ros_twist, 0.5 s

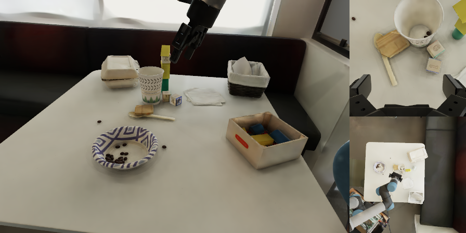R 537 -140 177, 36 16 -92, 9 -99 -13, 85. Camera 226 386 355, 45 -72 -52, -84 -54 3

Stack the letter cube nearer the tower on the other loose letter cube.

twist: {linear: {x: 0.027, y: -0.053, z: -0.074}, angular: {x: -0.12, y: -0.21, z: 0.29}}
gripper: {position: 0.085}
